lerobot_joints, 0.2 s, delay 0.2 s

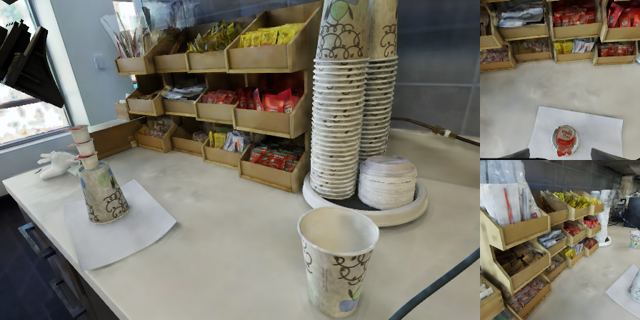R joints 17 87 113 -67 13 14, 344 80 261, 76 1 -65, -2 -100 -5, 74. Camera 206 -502 320, 67 63 -39, 66 -75 -10
{"j1.pos": 17.4, "j2.pos": 86.9, "j3.pos": 112.9, "j4.pos": -67.5, "j5.pos": 12.5, "j6.pos": 14.3, "grip.pos": 100}

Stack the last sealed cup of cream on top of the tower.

{"j1.pos": 18.1, "j2.pos": 83.7, "j3.pos": 114.2, "j4.pos": -69.8, "j5.pos": 14.2, "j6.pos": 15.8, "grip.pos": 100}
